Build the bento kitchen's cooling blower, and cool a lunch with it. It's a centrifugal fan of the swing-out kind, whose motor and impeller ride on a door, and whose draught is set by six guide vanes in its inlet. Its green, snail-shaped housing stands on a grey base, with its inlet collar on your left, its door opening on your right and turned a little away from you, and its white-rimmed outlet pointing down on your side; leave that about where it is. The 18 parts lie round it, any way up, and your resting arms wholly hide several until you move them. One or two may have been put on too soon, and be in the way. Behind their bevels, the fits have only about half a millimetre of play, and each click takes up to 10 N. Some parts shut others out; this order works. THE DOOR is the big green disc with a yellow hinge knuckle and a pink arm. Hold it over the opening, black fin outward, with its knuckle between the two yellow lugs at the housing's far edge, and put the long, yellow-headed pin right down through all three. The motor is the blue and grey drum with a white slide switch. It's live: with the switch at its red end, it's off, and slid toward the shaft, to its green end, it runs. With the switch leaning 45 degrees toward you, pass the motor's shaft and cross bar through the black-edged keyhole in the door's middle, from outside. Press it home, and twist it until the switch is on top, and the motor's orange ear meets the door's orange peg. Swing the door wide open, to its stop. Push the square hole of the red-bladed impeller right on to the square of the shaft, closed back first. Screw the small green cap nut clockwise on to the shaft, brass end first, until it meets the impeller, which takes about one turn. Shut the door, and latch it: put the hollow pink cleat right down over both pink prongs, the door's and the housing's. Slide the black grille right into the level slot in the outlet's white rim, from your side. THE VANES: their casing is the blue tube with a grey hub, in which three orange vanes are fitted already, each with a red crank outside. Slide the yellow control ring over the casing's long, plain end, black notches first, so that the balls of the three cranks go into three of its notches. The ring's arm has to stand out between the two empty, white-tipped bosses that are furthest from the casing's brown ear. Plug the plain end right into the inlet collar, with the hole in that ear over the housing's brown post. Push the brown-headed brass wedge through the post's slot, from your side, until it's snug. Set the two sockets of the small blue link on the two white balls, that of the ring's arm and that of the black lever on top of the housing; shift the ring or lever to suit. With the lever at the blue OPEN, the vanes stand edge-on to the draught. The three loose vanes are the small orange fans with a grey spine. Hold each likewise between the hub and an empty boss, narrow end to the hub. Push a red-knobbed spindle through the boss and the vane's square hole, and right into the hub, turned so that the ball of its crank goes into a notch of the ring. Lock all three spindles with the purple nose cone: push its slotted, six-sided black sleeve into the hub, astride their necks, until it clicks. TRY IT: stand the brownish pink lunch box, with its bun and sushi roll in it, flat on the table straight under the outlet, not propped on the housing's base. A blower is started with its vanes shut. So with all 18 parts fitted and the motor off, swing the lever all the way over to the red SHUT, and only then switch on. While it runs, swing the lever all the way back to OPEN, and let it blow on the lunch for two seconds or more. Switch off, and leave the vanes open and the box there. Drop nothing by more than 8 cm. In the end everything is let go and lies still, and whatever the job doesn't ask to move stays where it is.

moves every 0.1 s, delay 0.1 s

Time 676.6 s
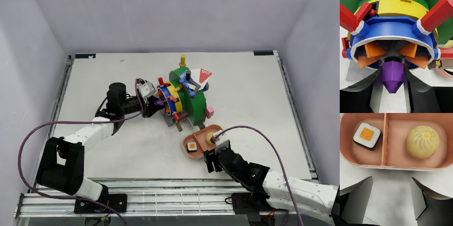C559 R537731343460556572588501548062 L488698386586526543545500411030

R503501510505504501500 L503500502
R503499510505504501500 L503500502
R503500509505504501500 L503500502
R503500509505504501500 L502500502
R504500509505504501500
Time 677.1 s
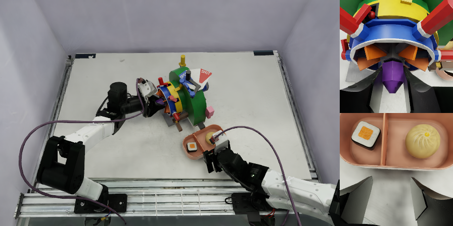C559 R537732343460556572588501548062 L489698387586526543545500410030

R503499509505503501500
R502496508504503501500 L498500499
R499494507504501501500 L498500499
R498495504503500501500 L498500499
R498497502
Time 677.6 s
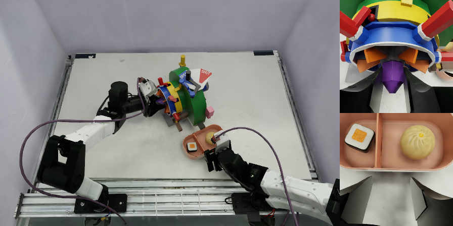C559 R538732345462554575589500545062 L489698387586527543545500410030

hold
hold
R501502498
R501502498
R501502498
R501502498
